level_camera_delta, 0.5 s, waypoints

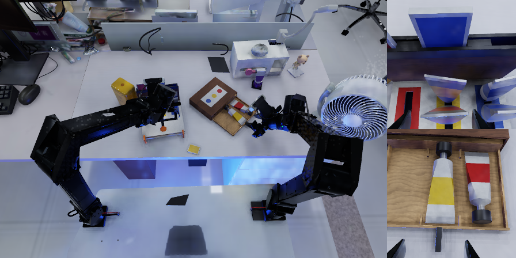R 243 770 460, -50 72 48, 69 0 73, 49. L -131 723 510, -10 69 72, 99 0 13, 50. Camera 832, 1 88 48, 100 -1 0

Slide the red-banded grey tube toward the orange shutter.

R500500500500500500501 L503510509500501499500
